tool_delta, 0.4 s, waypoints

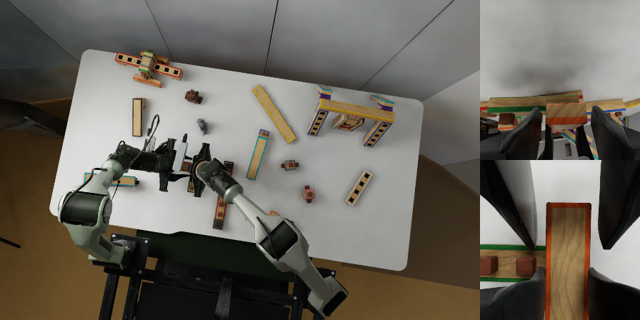R -138 1221 108, -29 95 14, 17 -9 98, 31. L -174 1227 115, 67 74 -5, 17 -9 98, 46. Camera 1295, 0 99 11, 100 0 0

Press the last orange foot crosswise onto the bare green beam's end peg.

R500500500500500500469 L500500500500500500455
